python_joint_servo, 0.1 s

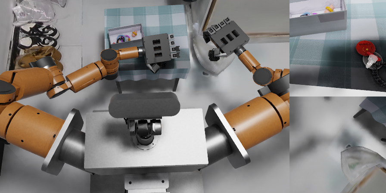R joints 98 -40 39 102 -78 -43 -63, 450 -348 124, 8 8 -99, -99 9 -7, 52, tips -94 -74 149, -106 -127 153, -80 -143 151, -37 -90 43, -19 -109 35. L joints -127 -97 -54 50 -119 -22 -48, 418 -111 76, 26 5 -96, 68 -71 15, 66, tips -96 71 151, -114 139 155, -89 157 152, -37 90 43, -19 109 34. Camera -219 0 1279, 34 -1 -94, -4 -100 -1
right.servo_j([1.716, -0.704, 0.680, 1.782, -1.364, -0.757, -1.100])
right.gripper.move(0.052)
right.move_thumb(-0.094, -0.074, 0.149)
right.move_index(-0.106, -0.127, 0.153)
right.move_middle(-0.080, -0.143, 0.151)
right.move_ring(-0.037, -0.090, 0.043)
right.move_little(-0.019, -0.109, 0.035)
left.servo_j([-2.215, -1.700, -0.936, 0.869, -2.073, -0.392, -0.839])
left.gripper.move(0.066)
left.move_thumb(-0.096, 0.071, 0.151)
left.move_index(-0.114, 0.139, 0.155)
left.move_middle(-0.089, 0.157, 0.152)
left.move_ring(-0.037, 0.090, 0.043)
left.move_little(-0.019, 0.109, 0.034)

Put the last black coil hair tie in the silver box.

right.gripper.move(0.051)
right.move_thumb(-0.093, -0.073, 0.149)
right.move_index(-0.106, -0.128, 0.153)
right.move_middle(-0.080, -0.144, 0.151)
right.move_little(-0.019, -0.109, 0.036)
left.servo_j([-2.196, -1.699, -0.966, 0.851, -2.091, -0.423, -0.793])
left.gripper.move(0.065)
left.move_ring(-0.037, 0.090, 0.042)
